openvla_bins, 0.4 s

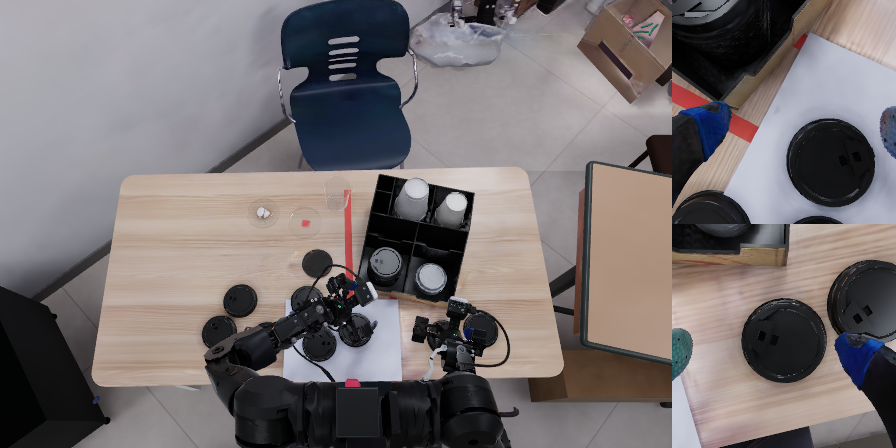R 269 252 1207, 10 -11 99, 98 19 -8, 94. L 72 201 1218, 59 1 80, 43 84 -33, 93. Camera 1293, 0 -38 -92

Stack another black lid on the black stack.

128 128 128 128 128 128 255 122 141 127 127 136 145 254
